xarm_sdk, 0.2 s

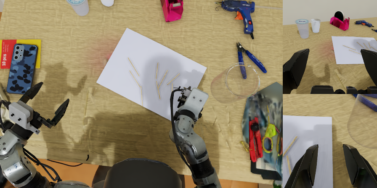R 309 -141 39, 80 -28 -54, -33 -94 0, 36. L 224 261 175, 88 -43 -19, -42 -90 8, 82. Camera 149 32 844, 16 0 -99, 14 -99 2
right.set_servo_cartesian([309.4, -141.3, 39.2, -179.9, -57.6, -19.4])
right.set_gripper_position(375)
left.set_servo_cartesian([224.2, 261.1, 175.1, 155.9, -78.3, -1.3])
left.set_gripper_position(850)

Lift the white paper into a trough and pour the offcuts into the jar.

right.set_servo_cartesian([309.4, -141.2, 39.3, -179.8, -57.6, -19.4])
right.set_gripper_position(386)
left.set_servo_cartesian([268.5, 234.5, 164.0, 142.0, -77.3, 10.2])
